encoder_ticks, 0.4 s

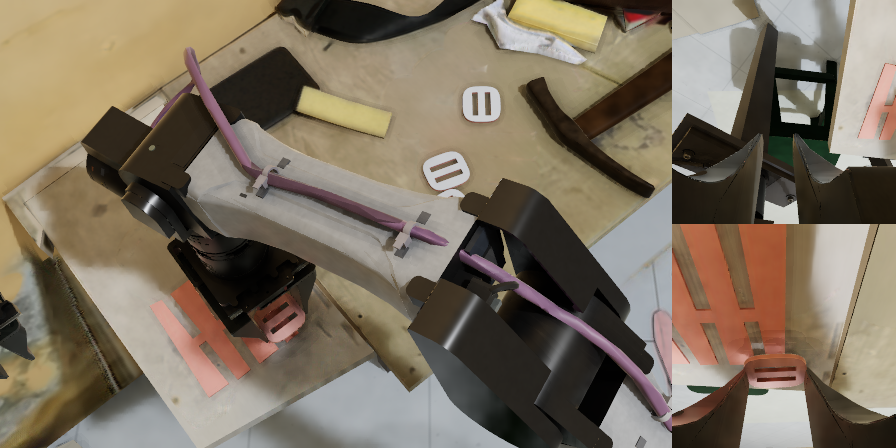R joints 59 144 127 -73 0 20, 220 123 30, 0 0 -100, 63 -78 0, 41. L joints 23 67 48 -63 -3 -17, 158 333 106, 12 10 -99, 64 -77 0, 22. Camera 7 -3 708, 41 10 -91, 4 -99 -9
2724,3682,3491,1212,2051,2277,41,2307,2809,2598,1332,2019,1854,22

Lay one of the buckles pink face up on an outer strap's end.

2726,3675,3440,1251,2052,2280,35,2307,2809,2598,1332,2019,1854,21
